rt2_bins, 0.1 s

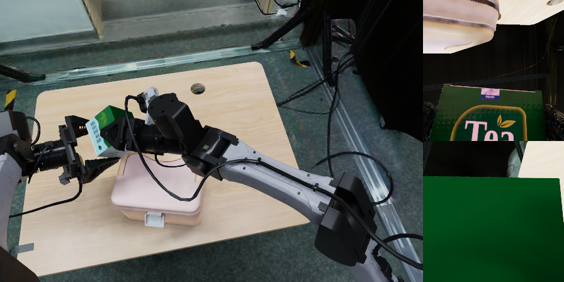R 430 201 247, 43 83 -34, 25 -47 -84, 70. L 430 229 220, 26 -91 -34, 96 26 6, 94. Camera 72 57 810, 47 -9 -88, -19 -98 0

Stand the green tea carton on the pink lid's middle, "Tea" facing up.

0 128 128 128 128 128 128 81 128 127 128 127 128 128 0
